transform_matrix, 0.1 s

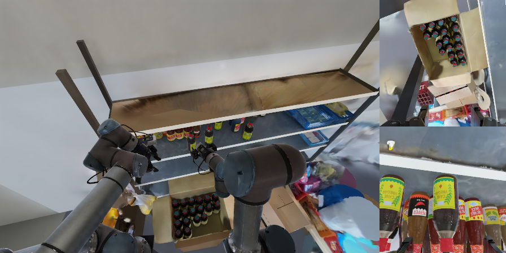R 510 -34 164, 83 33 -45, -37 93 0, 87. L 334 188 265, -7 -51 -86, 99 -15 0, 56. Camera -92 26 992, 68 -1 -73, -4 -100 -2
right matrix: -0.418 -0.374 0.828 0.510 -0.170 0.927 0.333 -0.034 -0.892 -0.002 -0.451 0.164; gripper: 0.087
left matrix: 0.126 0.989 -0.074 0.334 0.849 -0.146 -0.508 0.188 -0.513 0.001 -0.858 0.265; gripper: 0.056

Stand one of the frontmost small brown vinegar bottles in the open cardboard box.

right matrix: -0.407 -0.378 0.832 0.512 -0.169 0.926 0.338 -0.028 -0.898 -0.003 -0.440 0.160
left matrix: 0.152 0.984 -0.090 0.334 0.844 -0.177 -0.506 0.184 -0.514 0.000 -0.858 0.263; gripper: 0.057
